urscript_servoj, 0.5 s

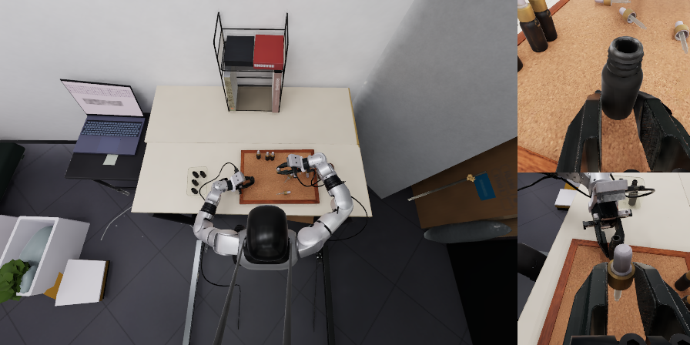R joints -78 -62 65 18 63 2 72, 306 -52 197, -8 90 -44, 99 12 6, 19. L joints -25 46 -21 3 -28 12 -52, 303 75 59, 33 -86 -39, -93 -36 -1, 22. Camera -28 23 1045, 36 2 -93, 1 -100 -1
servoj([-1.3686, -1.0904, 1.1267, 0.3221, 1.1064, 0.0418, 1.2615]) # right
rq_move(196) # right
servoj([-0.4291, 0.7947, -0.3639, 0.0611, -0.4960, 0.2093, -0.9145]) # left
rq_move(186) # left

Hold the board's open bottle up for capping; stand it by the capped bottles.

servoj([-1.3596, -1.0913, 1.0991, 0.2341, 1.2152, 0.1308, 1.1423]) # right
rq_move(255) # right
servoj([-0.7381, 0.7115, -0.4797, 0.2020, -0.5026, 0.2563, -1.1581]) # left
rq_move(255) # left
